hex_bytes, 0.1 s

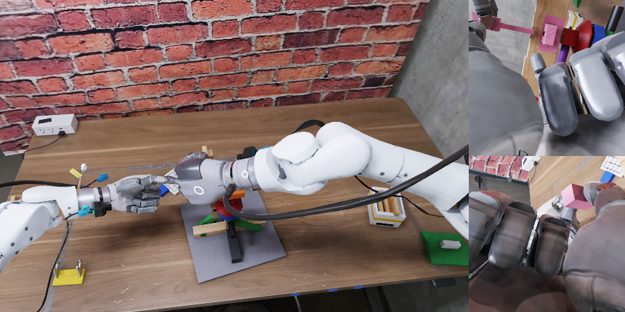R -82 581 439, -21 50 84, 98 6 21, 12, tips -52 -155 227, -51 -174 227, -26 -147 133, -5 -150 127, 11 -158 120. L -143 619 436, 88 -27 -38, 42 80 42, 56, tips -80 136 218, -79 203 218, -34 149 119, -14 153 120, 4 157 115. Camera 873, 0 76 65, 100 0 0

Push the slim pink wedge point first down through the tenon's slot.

7F9804806800800800FFF800800800800800800800800800800800800800800800800800800800800800601800800800800800800800800800800800800800800800
